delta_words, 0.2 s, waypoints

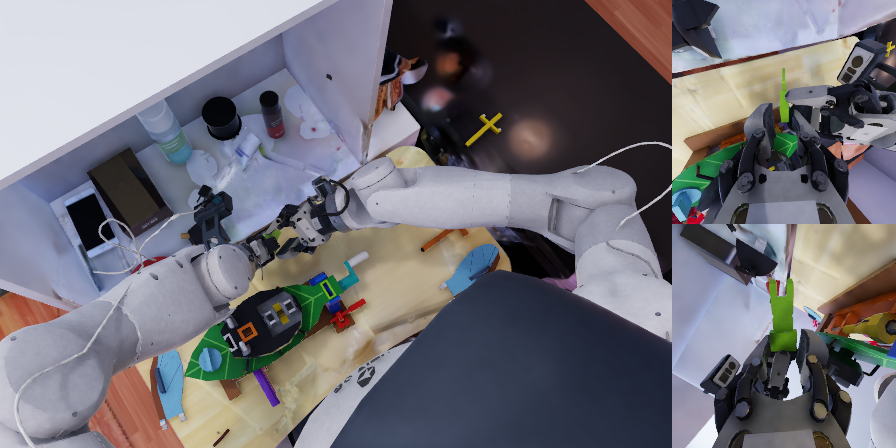R -115 998 280, -79 60 -15, 52 51 -69, 36. L -128 986 266, 23 86 46, 84 -41 35, 23. Camera 1150, 0 95 30, 100 0 0

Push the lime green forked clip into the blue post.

R close 36 L right 2 down 6 away 4 tipaway 0 open 1
